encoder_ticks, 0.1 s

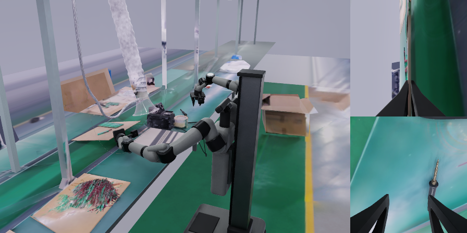R joints -92 90 -67 -83 -8 -51 -83, 377 -490 121, 16 -22 -96, 81 58 0, 47. L joints -54 46 -47 -85 -15 -17 -6, 683 114 59, 75 -64 -16, -21 1 -98, 3. Torso joints 279. Base. Camera -373 1592 830, 38 -86 -34, -91 -41 0
997,3078,1282,1099,1957,1472,1102,47,1433,2577,1514,1081,1872,1855,1984,3,279,0,0,2048

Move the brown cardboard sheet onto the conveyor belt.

1126,3084,1447,1091,1948,1461,1102,47,1434,2573,1514,1089,1868,1859,1980,0,279,0,0,2047
